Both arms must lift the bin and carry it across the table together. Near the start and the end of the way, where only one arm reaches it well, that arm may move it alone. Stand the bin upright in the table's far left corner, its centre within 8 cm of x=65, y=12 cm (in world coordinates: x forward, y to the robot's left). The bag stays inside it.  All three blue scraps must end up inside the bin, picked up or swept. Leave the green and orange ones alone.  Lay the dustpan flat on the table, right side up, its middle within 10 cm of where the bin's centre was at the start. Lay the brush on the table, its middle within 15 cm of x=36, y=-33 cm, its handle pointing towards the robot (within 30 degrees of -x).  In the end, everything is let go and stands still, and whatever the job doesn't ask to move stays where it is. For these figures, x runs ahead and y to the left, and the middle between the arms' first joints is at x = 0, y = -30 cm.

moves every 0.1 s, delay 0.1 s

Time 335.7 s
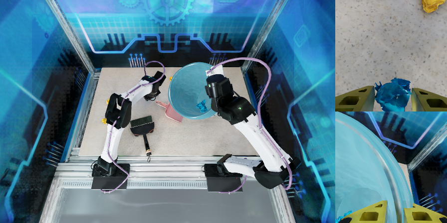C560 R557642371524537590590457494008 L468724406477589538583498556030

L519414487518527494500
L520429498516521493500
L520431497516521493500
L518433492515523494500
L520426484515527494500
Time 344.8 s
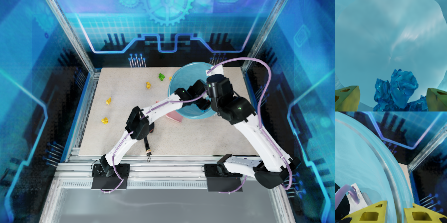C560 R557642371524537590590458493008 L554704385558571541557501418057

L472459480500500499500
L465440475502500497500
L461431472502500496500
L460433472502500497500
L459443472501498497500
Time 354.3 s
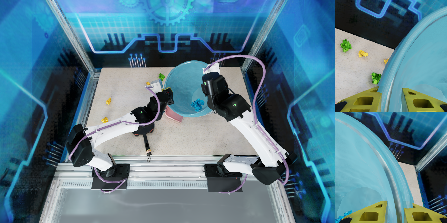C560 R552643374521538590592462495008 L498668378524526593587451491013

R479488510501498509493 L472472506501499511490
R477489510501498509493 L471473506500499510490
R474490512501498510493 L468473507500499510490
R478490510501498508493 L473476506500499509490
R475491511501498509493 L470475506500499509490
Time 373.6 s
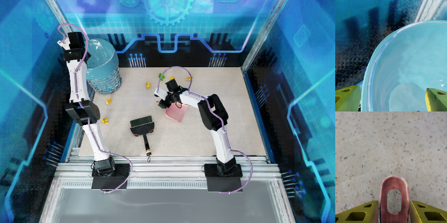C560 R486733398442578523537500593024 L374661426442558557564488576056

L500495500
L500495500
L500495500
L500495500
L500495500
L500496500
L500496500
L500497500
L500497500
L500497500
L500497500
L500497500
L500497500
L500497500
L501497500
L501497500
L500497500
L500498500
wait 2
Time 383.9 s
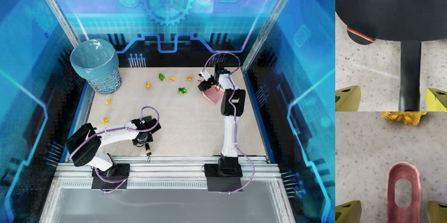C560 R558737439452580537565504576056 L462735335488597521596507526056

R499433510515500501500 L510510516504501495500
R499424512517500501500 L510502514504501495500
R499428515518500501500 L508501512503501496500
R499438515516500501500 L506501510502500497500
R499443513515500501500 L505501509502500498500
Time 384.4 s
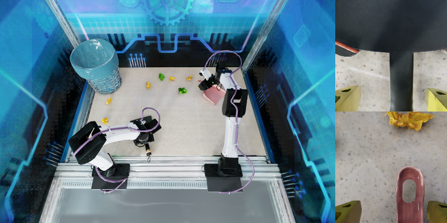C560 R558732437453579538565502576056 L464739336490597523597504525056

R499444512515500501500 L504501507
R499440512516500501500 L504500505
R500435514518500501500 L503499504
R500435516518500501500 L502499503
R500438515518500501500 L501498502
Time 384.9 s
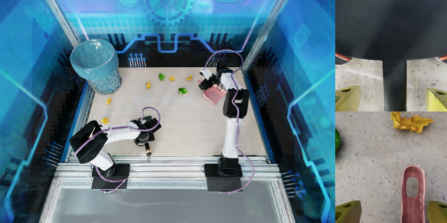C560 R558728435453579539565501576056 L464739338492597524597502525056

R500441515517500501500 L501498502
R500443513516500501500 L501498501
R500442514516500501500 L501498501
R500444514516500501500 L501498501
R500446515516500501500 L501498501
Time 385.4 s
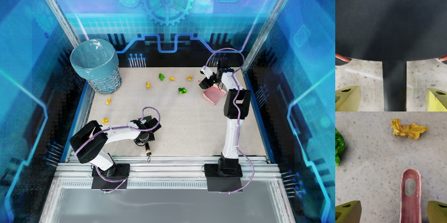C560 R558723435453578542565499576056 L464739338492597524597502525056

R500449515515500501500 L501498501
R500451515515500501500
R500451515515500501500
R500451515515500501500
R500454514513500501500
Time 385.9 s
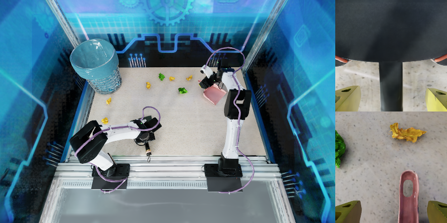C560 R558721435453576544565496576056 L465739339493597525597501525056

R500465511510500501500
R500479508506500501500
R499491505503499501500
R499496503
R499498502
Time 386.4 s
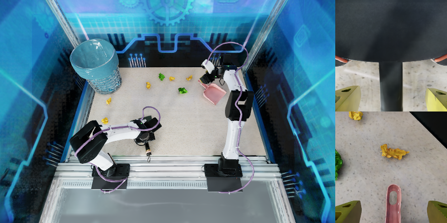C560 R558711438453572551565488575056 L465739339493597525597501525056

hold
R500505499
R501507498
R501506498
R501507498
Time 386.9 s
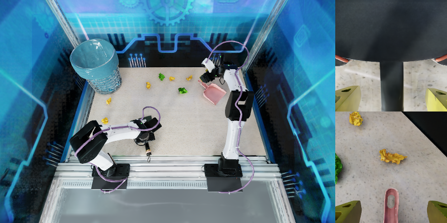C560 R558709439452570553564487576056 L465739339492597524597501525056

R500507498
R500506498
R500506498
R499506498 L500500500500500500460
R500506498 L500500500500500500460
R500506498 L500500500500500500463
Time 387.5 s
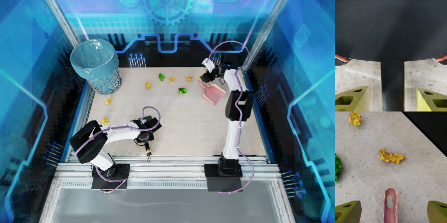C560 R558709439452570553564487575056 L465739339492597524597501525038

R500506498 L500500500500500500480
R500506498 L500500500500500500481
R500506498 L500500500500500500481
R500505499
R499505499
R500505499
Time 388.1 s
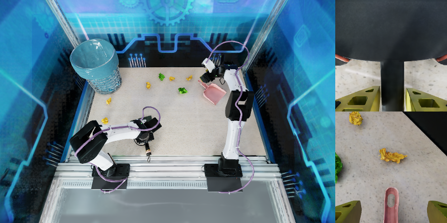C560 R558709439452570552564488576056 L465739339492597524597501525020

R500504500
R500504500
R500503500
hold
hold
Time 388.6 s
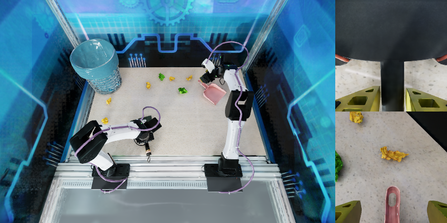C560 R558710438452571552564489576056 L465739339492597524597501525020

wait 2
L506493506500501500490
L512486512500502500490
L521480521501504499490
L524479526500505499490
L520483523499506501490
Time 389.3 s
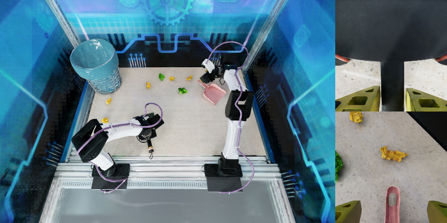C560 R558710438452571551564489576056 L470734343494596526597500524020

L521489523498506502490
L523494524498507502490
L526497526498508501490
L528499529498508501490
L529500529498508500490
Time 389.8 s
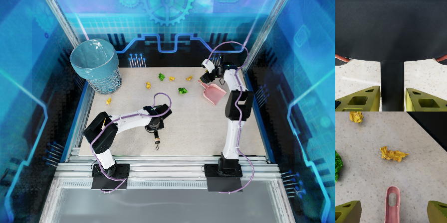C560 R558710438452571551564489576056 L479729353494596526598501518020

L530501529498508500490
L530503529498508500490
L530504529498508500490
L530506529498508499490
L526511525497507499490
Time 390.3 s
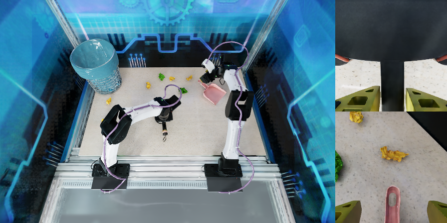C560 R558710438452571551564489576056 L493729368496596527600501509020

L521515520497507500490
L517517515497506500490
L514516512498505500490
L512512509498504499490
L510511509499503498490
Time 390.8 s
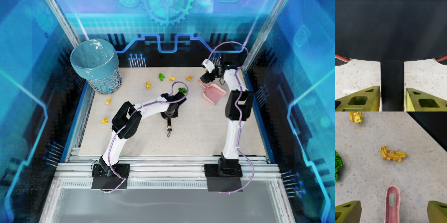C560 R558710438452571551564489576056 L501734375497596526600503503020

L509510507499502498490
L508511507499502498490
L508512508499502498490
L509512508499502497490
L509511508499502497490
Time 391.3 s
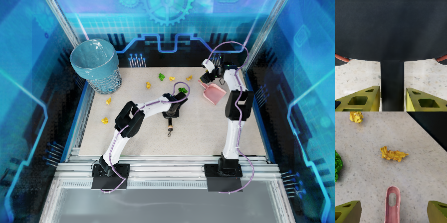C560 R558710438452571551564489576056 L502737377496597525600504501020

L509509508500501497490
L509506507500501496490
L508504506500501496490
L507504506500501496490
L507504506501501496490
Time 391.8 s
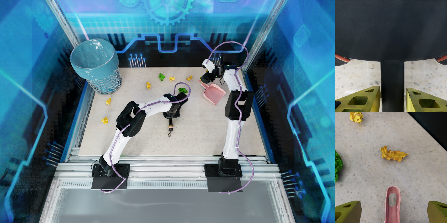C560 R558710438452571551564489576056 L503738377496597525600504500020

L507504506501501496490
L506504504500501497490
L505504503
L504503502
L503502500
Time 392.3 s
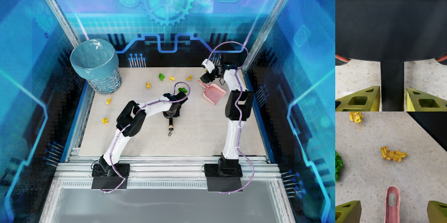C560 R558710438452571551564489576056 L503739378498597525600503500020

L502502499
L501502499
L500502499
L500502499
L500502499
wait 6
L500500499500500500533
L500498499500500500533
L500496499500500500526
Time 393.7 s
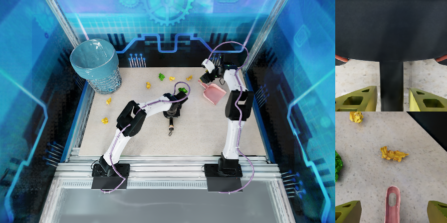C560 R558710438452571551564489576056 L504739379499597525600501499038

L498491499
L498481500502500499500
L498472500503500498500
L497455498504500497500
L496439497506499495500
L494423495507499493500
L493430494507499494500
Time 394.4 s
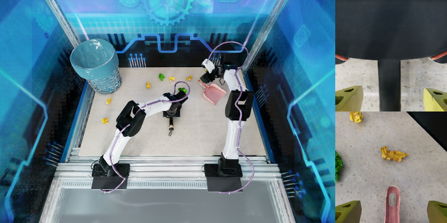C560 R558710438452571551564489576056 L505738379500597525600500499052

L489431491506499495500
L489452490503499498500
L489465490
L491473492
L493474494
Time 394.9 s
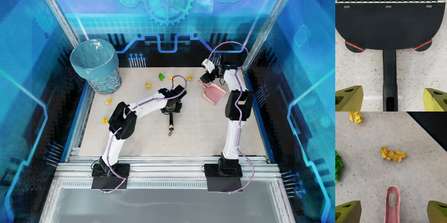C560 R558710438452571551564489576056 L504723378506595530600495499052

L494474495
L494473496503499498500
L496474497503499498500
L498479498503500498500
L498490499
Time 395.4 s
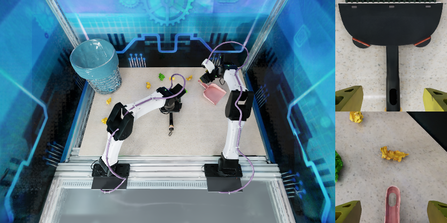C560 R558710438452571551564489576056 L503719377506595530600494499052

hold
L499505500
L499505500
L499504501
L499504501
L499504501
L499504500
L499504500
L498504500
L498504500
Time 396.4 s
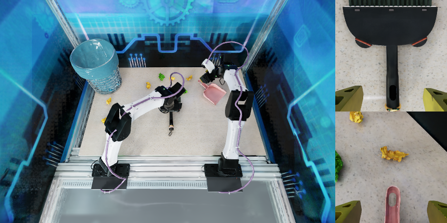C560 R558710438452571551564489576056 L503715377507594532600493499052

L498505499
L499504499
L499505499
L499504499
L499504499
L500503499
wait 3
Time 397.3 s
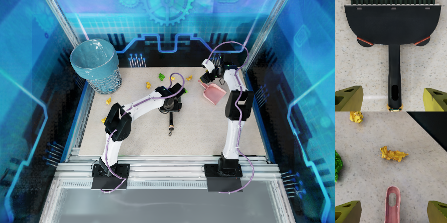C560 R558710438452571551564489576056 L502716376506595532600494499052

hold
hold
hold
hold
hold
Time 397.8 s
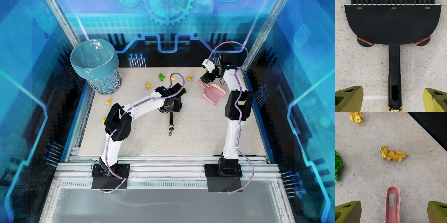C560 R558710438452571551564489576056 L502716376506595532600494499052

done
